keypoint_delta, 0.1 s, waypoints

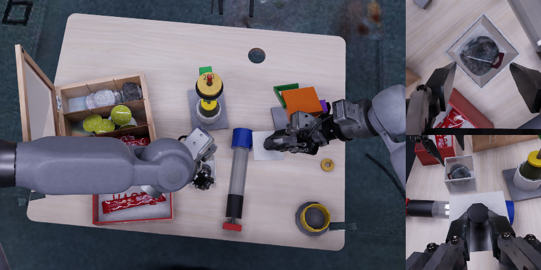R 154 1010 281, -71 71 -2, -3 -1 100, 22. L -13 1073 234, 17 97 19, 74 0 -68, 59. Camera 1165, 0 96 29, 100 0 0

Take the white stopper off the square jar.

R499509486499500521501501477 L502500498503501497496501503
